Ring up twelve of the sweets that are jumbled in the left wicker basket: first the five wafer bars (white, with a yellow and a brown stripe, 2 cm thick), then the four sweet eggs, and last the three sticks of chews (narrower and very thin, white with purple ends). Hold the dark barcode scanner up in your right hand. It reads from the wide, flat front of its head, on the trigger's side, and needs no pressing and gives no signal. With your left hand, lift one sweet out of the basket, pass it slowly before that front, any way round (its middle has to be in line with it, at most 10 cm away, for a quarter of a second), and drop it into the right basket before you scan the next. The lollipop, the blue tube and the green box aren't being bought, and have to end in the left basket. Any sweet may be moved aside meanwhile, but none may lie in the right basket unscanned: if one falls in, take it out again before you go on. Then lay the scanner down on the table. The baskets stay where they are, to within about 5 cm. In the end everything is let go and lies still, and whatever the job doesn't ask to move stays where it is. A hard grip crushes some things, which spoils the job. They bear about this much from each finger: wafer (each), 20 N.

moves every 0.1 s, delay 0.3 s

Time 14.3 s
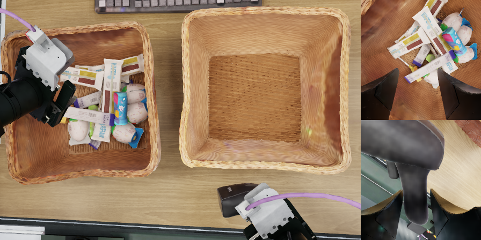C584 R527668211473588539587505549040 L424672276540582540563506422058

R537487547493540494490 L500523499497546501500
R524493533495528496490 L500522497497545501500
R515492525497520498490 L500522495496543500500
R506492515500512501490 L501517491495535499500
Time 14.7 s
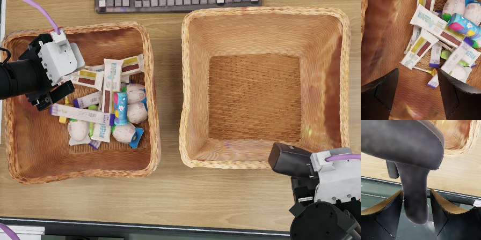C584 R542661225498592540600500504040 L422677282548585521525510404058

R502492509502507501490 L502514488495527498500
R499492505503504502490 L503509483494517497500
R497492505503503502490 L502505482493510496500
R497492505503503502490 L502504484493505496500
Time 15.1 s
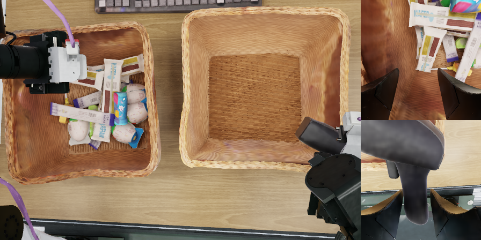C584 R545661229504593536600498493040 L422682286549587509494513401058

R496492505503503502490 L501505485493502496500
R497493505503502502490 L501507485492501496500
R498496504 L501507485492500496500
R499499502 L502507486492500496500
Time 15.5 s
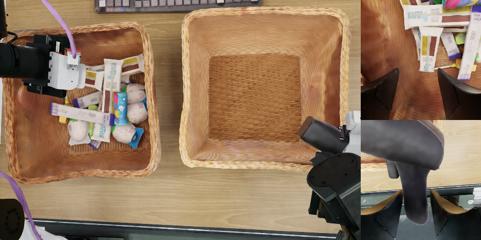C584 R545660229504593537600499492040 L422681285549587506486514402058

R499500502 L503505489494500496500
R500500502 L504503493496500497500
R500500502 L504500496
R500500502 L503500498
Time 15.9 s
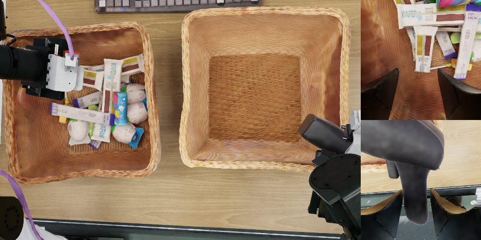C584 R545659230503592538599500490040 L421683282551586501486509401058

hold
R501500502
R501500502
hold
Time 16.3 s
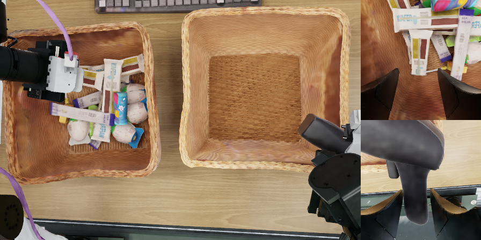C584 R545659230504592538599500490040 L422683281552585500486508401058

hold
L499510501501500503500
L497519502502501505500
L496532504504501508500
L493536509507502511500
L492530513509501511500
L493519517510501510500
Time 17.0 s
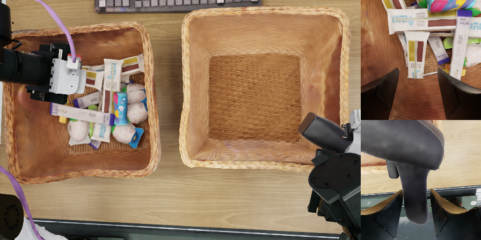C584 R545659230504592539599500490040 L422689279552585497486505401058

L493505518510500508500
L494497515508500507500
L495494510506500506500
L495494507505500505500
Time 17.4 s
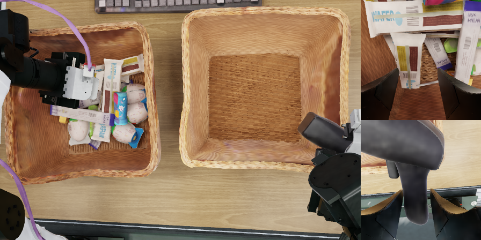C584 R545659230504592539599500490040 L422699280548588498484506401058

L496494506504500505500
L496494505504500505500
L497494504503500504500
L498493503503500503500
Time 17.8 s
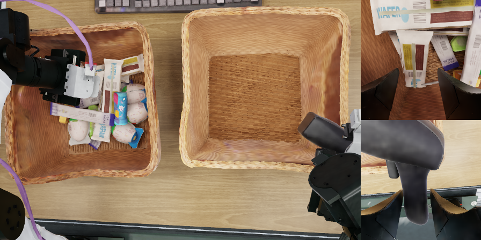C584 R545659230504592539599500490040 L421699281547588500484509402058

L498494502
L499497501
hold
hold
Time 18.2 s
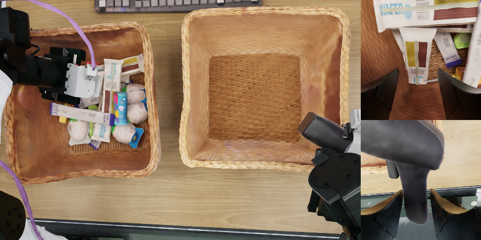C584 R545659230504592539599500490040 L420698282543590503484511402058

L501502499
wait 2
L501504500
L501507500
L501507501
L501509501
L501510502
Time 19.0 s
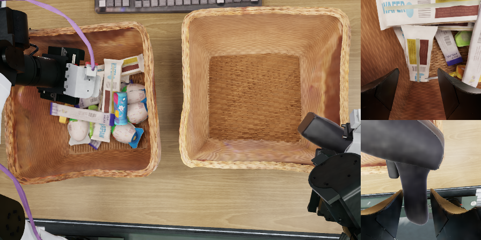C584 R545659230504592539600500490040 L420698282543590503484511402058

L501510502
L501511502
L501513503
L501513501
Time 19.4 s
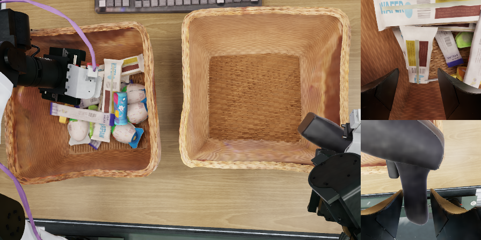C584 R545659230504592539600500490040 L420699282543590504484512402058

L502515501
L502517501
L501516501
L501518501
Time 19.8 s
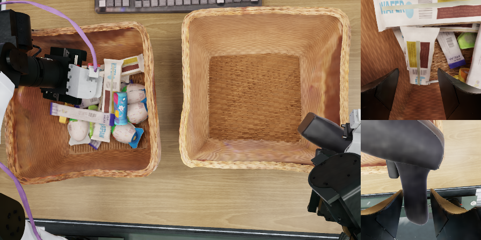C584 R545659230504592539600500490040 L420700283543590505484513402058

L501519501
L501519500
L501518500
L501515500
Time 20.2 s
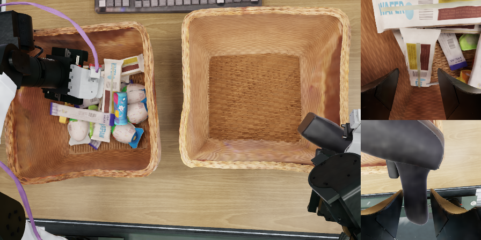C584 R545659230504592539600500490040 L421702283543590505484513402058

L501513499498500499495
L501513499497500499495
L501512498497500499491
L501510499498500499491
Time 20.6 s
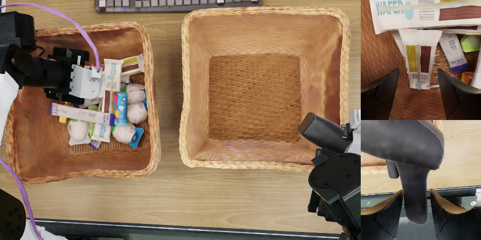C584 R545659230504592539600500490040 L421703284543590505484513402056

L501506500499500499491
L501501501500500500491
L501500501500500500491
L501500500500500500491
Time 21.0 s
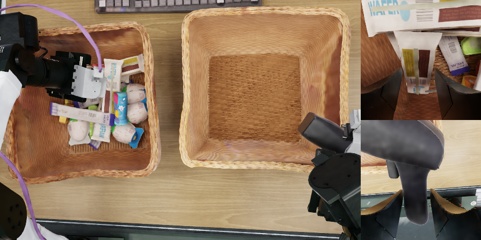C584 R545659230504592539600500490040 L421706283543590504484512402045

L501500500500500500495
L501500500500500500495
L501500500500500500495
L501500500500500500506
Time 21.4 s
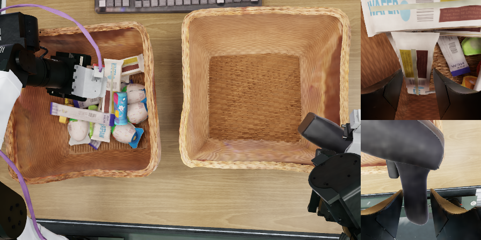C584 R545659230504592539600500490040 L421706283543590504484512402044

hold
hold
L500492499
L500485498
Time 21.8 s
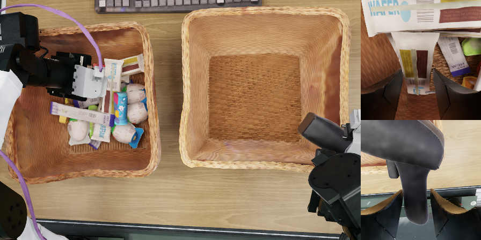C584 R545659230504592539600500490040 L421706283543590504484512402044

L500471495499498499500
L501457493499497498500
L505441490498491494500
L509429488498486492500
L511432486498486491500
L512440486499487491500
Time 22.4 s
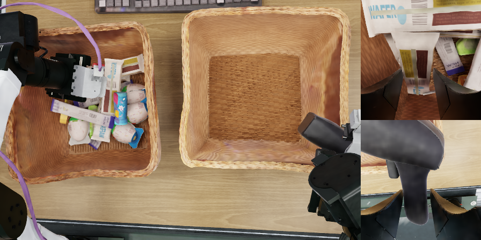C584 R545659230504592539600500490040 L421703282543590501486508401045

L509458489499491493500
L506472491499494494500
L503479496501497496500
L502479499503498497500
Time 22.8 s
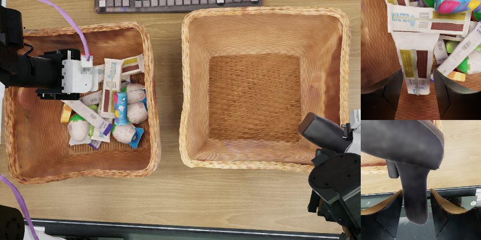C584 R545659230504592539600500490040 L424689279548588504498506400045

L501480501504499498500
L501480501504499498500
L501481501504499498500
L500484501504499498500
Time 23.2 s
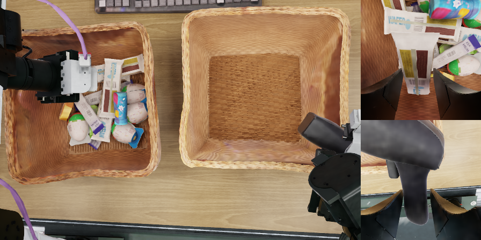C584 R545659230504592539600500490040 L424689278550587503501503400045

L499490501
L498498500
L497503501
L498505501
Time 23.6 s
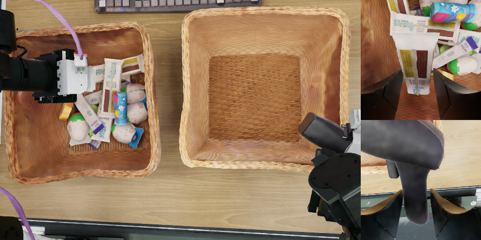C584 R545659230504592539600500490040 L425683278551586507501507400045

L499505501
L499504500
L499504500
L499504500
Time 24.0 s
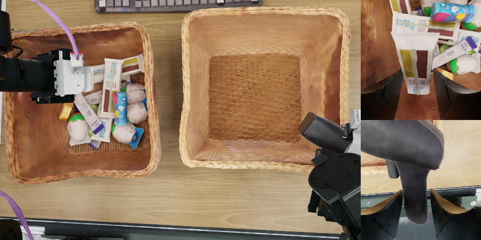C584 R545659230504592539600500490040 L425683278552585507502507400045

L500504500
L500504501
L500504500
L500504500
L500504500
L500504500
L500504500
L500503500
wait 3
L507495498499497500500
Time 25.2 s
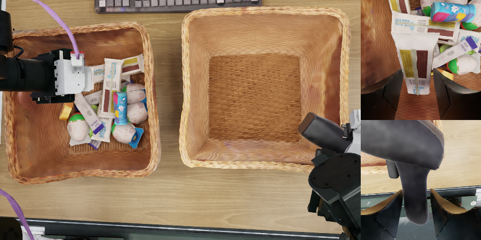C584 R545659230504592539600500490040 L425683278552585506502507400045

L515488497499494498500
L534472494499487495500
L550456491500482493500
L567440488502477490500
L574429488505473489500
L577431487505469487500
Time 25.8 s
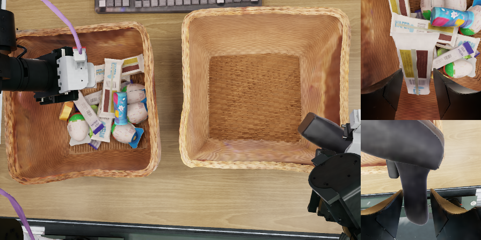C584 R545659230504592539600500490040 L430682276552585507511502401045

L577437489504467487500
L576447491503466488500
L574452494504465489500
L575458497506465489500
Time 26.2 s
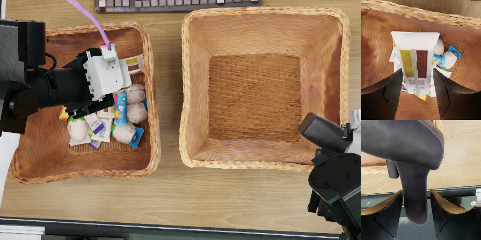C584 R545659230504592539600500490040 L457661269557579522534503406045

L576458500509464489500
L579459503513464487500
L580458507516463486500
L580462512517464485500
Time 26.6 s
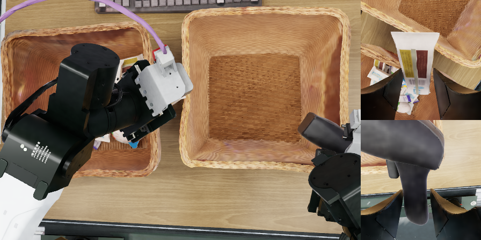C584 R545659230504592539600500490040 L480657262554578531552498414045

L578468516516464485500
L563476521515468486500
L549480524515471487500
L529481527514478488500
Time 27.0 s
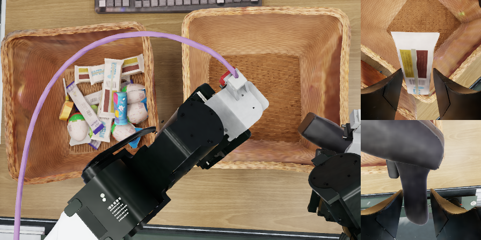C584 R545659230504592539600500490040 L509653255548572550571501430045

L516481529513483489500
L510479528512488489500
L509480525511491490500
L508486524509493492500
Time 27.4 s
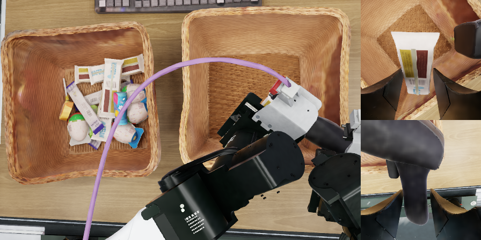C584 R545659230504592539600500490040 L518657257541569559581503441045

L507493524508494494500
L506498524507494495500
L506499523507494495500
L507500522507495495500
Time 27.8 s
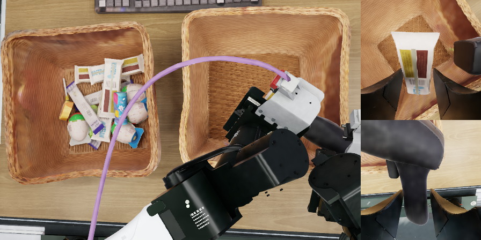C584 R545659230504592539600500490040 L520656260543565563582501443045

L507500522507495495500
L511511528506496496500
L513522533505496497500
L514543534502496498500
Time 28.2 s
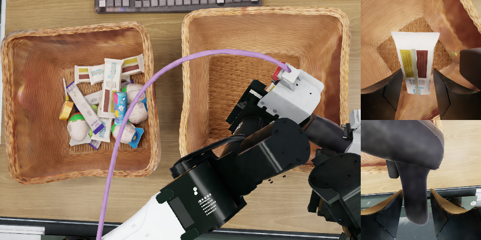C584 R545659230504592539600500490040 L521660263542565563583501444045

L513558532499497500500
L510557525499498500500
L509548521499498499500
L508527517502498497500
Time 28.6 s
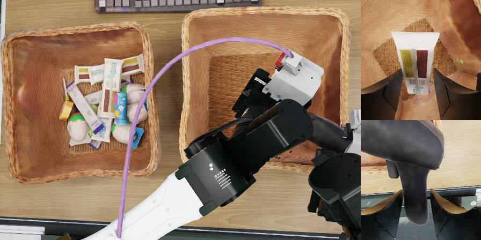C584 R545659230504592539600500490040 L523675269538569561584501446045

L509510517504498495500
L509496516506498494517
L508490515507498494517
L506489514506498495514
